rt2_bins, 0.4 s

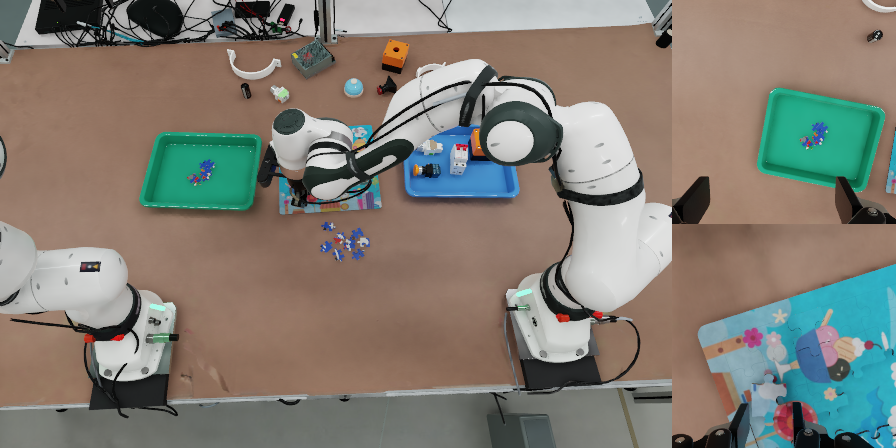R 326 90 31, 2 -1 -100, 96 -27 2, 35. L 530 491 506, 0 4 -100, 10 -99 -4, 90. Camera -233 9 1076, 41 0 -91, -4 -100 -1

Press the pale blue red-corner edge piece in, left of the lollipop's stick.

0 128 128 128 128 128 128 156 128 128 128 128 128 128 0
